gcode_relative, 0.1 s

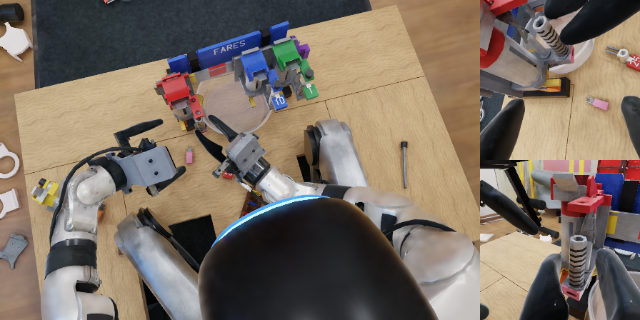R 325 10 320, 90 44 1, 44 -90 0, 26. L 325 89 304, 29 -76 -58, -89 0 -45, 84. Camera 118 34 942, 21 -9 -97, -38 -92 0

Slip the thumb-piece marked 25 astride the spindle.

T1 G91 G1 X-5.5 Y-8.4 Z5.2 A0.8 B0.6 C-0.7 S26.0
T2 G91 G1 X0.0 Y0.0 Z0.0 A0.0 B0.0 C0.0 S85.0
